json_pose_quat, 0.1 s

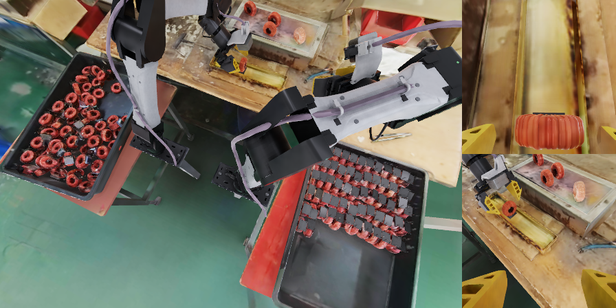R 290 -260 267, 60 62 -51, 71 -70 -2, 54. L 409 15 74, 3 -68 -73, -100 -2 -2, 73. Camera -77 -168 654, 23 12 -96, 41 -91 -1
{"right": {"position": [0.290, -0.260, 0.267], "rotation": [0.197, -0.802, -0.331, -0.456], "gripper": 0.054}, "left": {"position": [0.409, 0.015, 0.074], "rotation": [0.251, 0.662, -0.652, 0.269], "gripper": 0.073}}

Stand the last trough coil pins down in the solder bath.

{"right": {"rotation": [0.198, -0.803, -0.331, -0.455]}, "left": {"position": [0.406, 0.009, 0.069], "rotation": [0.270, 0.665, -0.644, 0.266]}}
